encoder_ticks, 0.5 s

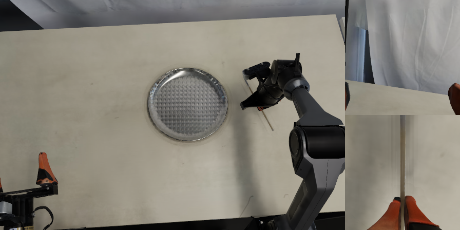R joints -6 117 -77 3 56 -23, 377 -307 60, 1 2 -100, 32 -95 -1, 4. L joints -7 0 -6 59 11 -64, 180 318 282, 99 8 10, 7 -99 11, 100. Camera 1 -12 982, 36 -2 -93, -6 -100 0
1982,3375,1176,2080,2683,1790,4,1972,2050,1985,2714,2171,1319,100

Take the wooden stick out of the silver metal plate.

1875,3362,1198,2068,2658,1855,0,1972,2050,1985,2714,2171,1319,100
